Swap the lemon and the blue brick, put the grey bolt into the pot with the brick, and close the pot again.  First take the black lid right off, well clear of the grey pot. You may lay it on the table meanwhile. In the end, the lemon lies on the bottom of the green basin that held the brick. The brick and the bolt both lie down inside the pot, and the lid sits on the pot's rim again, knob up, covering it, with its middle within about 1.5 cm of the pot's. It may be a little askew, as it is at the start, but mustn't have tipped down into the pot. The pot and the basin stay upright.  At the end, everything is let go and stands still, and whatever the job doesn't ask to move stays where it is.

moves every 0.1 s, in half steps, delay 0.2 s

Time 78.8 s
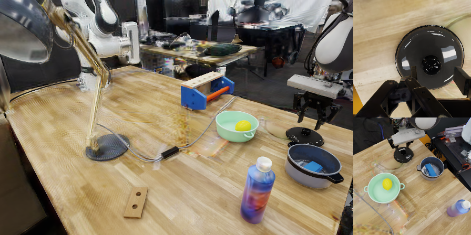C529 R617596398500600500447501585054e633436337

R500496496
R500496496
R500496496
R500496496
R500496496
R500496496
R500496496
R500496496
R500496498
R500496498
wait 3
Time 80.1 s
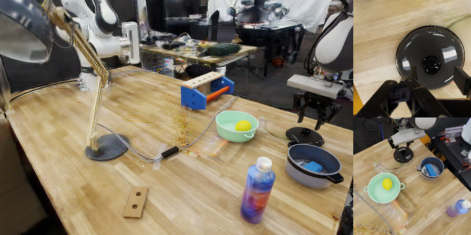C529 R616595398500600499447501585054e633436337

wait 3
R500510500
R500518502
R498524504
R497528506
R497532508
R499536510
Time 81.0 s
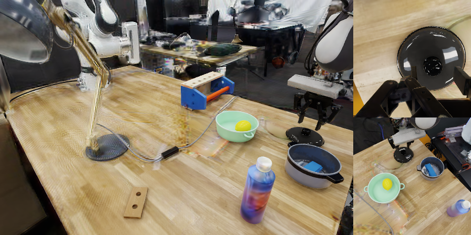C529 R616596397500600498447501585054e633436337

R499538512
R499532514
R497528514
R497522516
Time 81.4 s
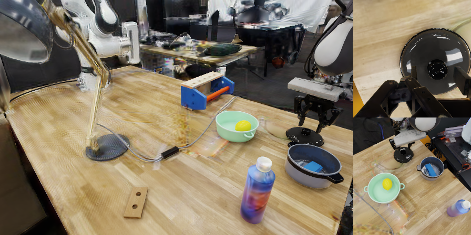C529 R617598396500600497447502585054e632437338

R494518518
R496518518
R496518518
R497516516
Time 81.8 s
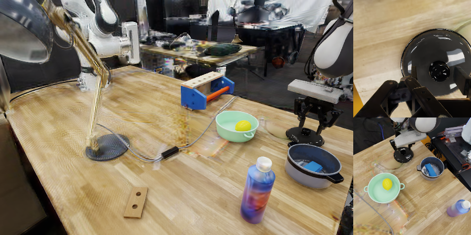C529 R617599396500600498447502585054e632438340

R497514512
R497508508
R498502504
hold
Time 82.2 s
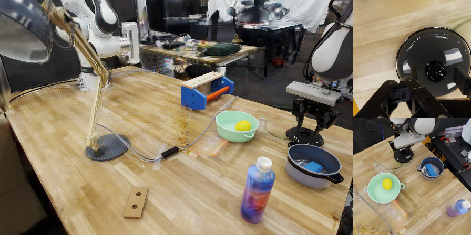C529 R617602397500600499447501585054e631439341

R500496500
R500496498
R500496496
R500496496
R500496496
R500496496
R500496496
R500496496
R500496496
R500496496
R500496496
R500496496
R500496496
R500498496
hold
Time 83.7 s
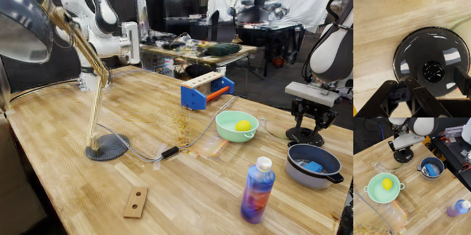C529 R616601398500600500447500585054e630440342

hold
hold
hold
hold
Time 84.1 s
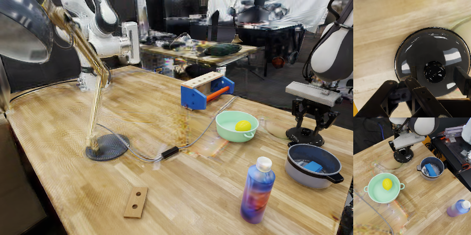C529 R616601397500600499447500585054e631439341

R500500500500500500460
R500500500500500500460
R500500500500500500460
R500500500500500500460
R500500500500500500468
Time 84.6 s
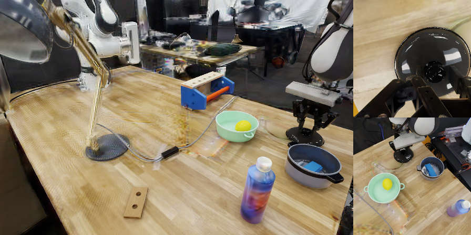C529 R616601397500600499447500585030e631439341

R500500500500500500470
R500500500500500500470
R500500500500500500470
hold
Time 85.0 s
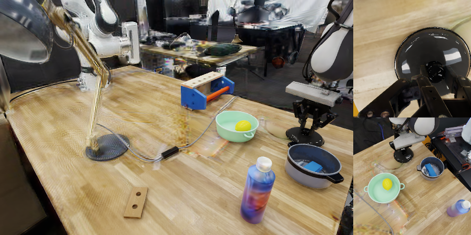C529 R616600398500600500447500585029e632438339

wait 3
R502470498
R503440494
R503398492
R501366490
R489374465
R477396440
R473426421
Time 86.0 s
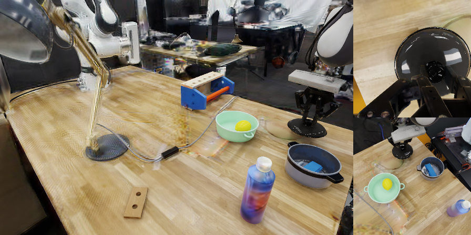C529 R616587398499600500446500584029e636432330

R470456409
R468474407
R466484409
R462490408
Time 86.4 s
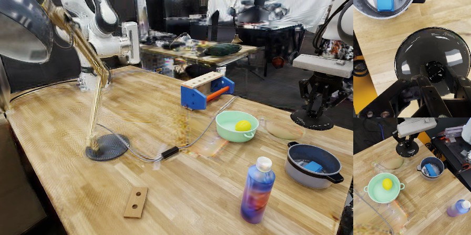C529 R610578386498600499446500584029e644427318

R460492410
R460492414
R460494416
R461496420
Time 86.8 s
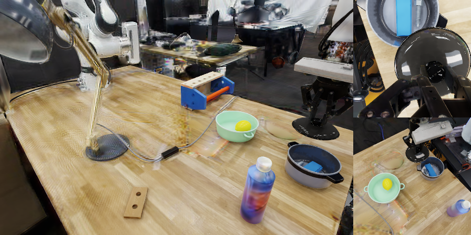C529 R604578372499600498446501584029e647425311

R464498428
R475498449
R477506464
R480512472
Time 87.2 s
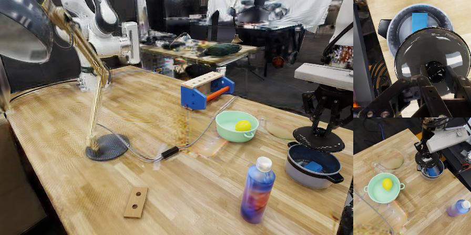C529 R598578360500600497445502584029e648424307

R480518478
R482520480
R481522484
R483520488
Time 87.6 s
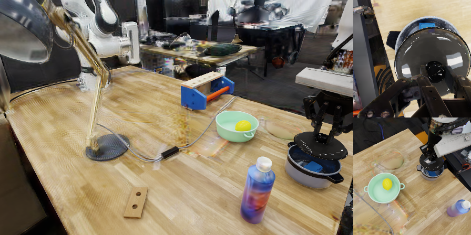C529 R596579355500600498445501584029e648424305

R484524495
R488526499
R488530503
R490530503
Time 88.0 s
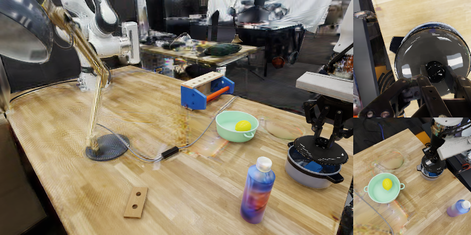C529 R596581354500600499445501584029e646424306

R488524503
R488518503
R486512505
R486510505
